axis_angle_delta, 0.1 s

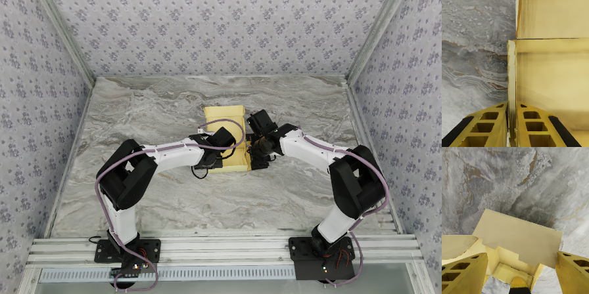R 312 -101 71, 32 23 -92, -92 -14 -35, 68. L 306 58 33, 41 4 -91, 5 -100 -2, 6. Camera -186 15 942, 52 -1 -86, -1 -100 0

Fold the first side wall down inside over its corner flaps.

right position: -0.1 0.1 0.1; rotation: 0.70 -0.67 0.25 0.5; gripper: 7.4
left position: 0.0 0.0 0.0; rotation: 0.36 0.77 0.53 0.1; gripper: 0.0
